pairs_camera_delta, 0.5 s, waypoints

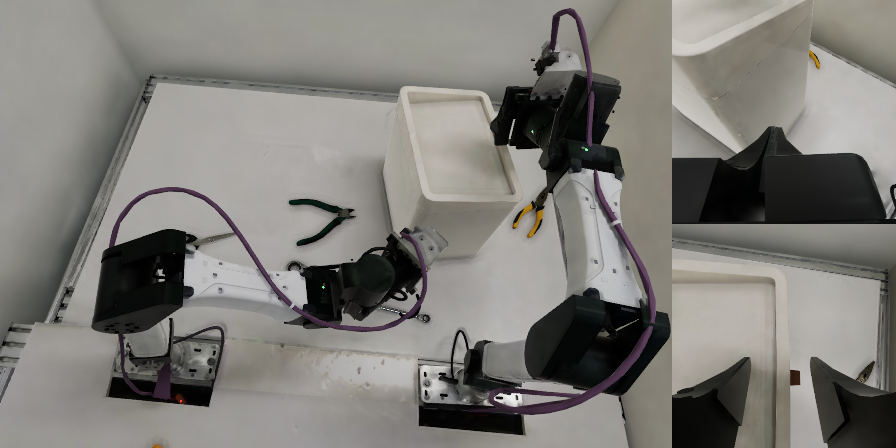R 326 -190 773, -10 -57 81, 100 -7 7, 55. L 163 40 734, 75 -52 41, 64 70 -30, 0. Camera 896, 2 -46 -89

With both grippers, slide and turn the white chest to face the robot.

R: position x=-1 y=-10 z=-1 rotation rx=+2.9 ry=+0.5 rz=+0.3 grip=-1 | L: position x=-1 y=-24 z=-11 rotation rx=+0.3 ry=+1.5 rz=-6.1
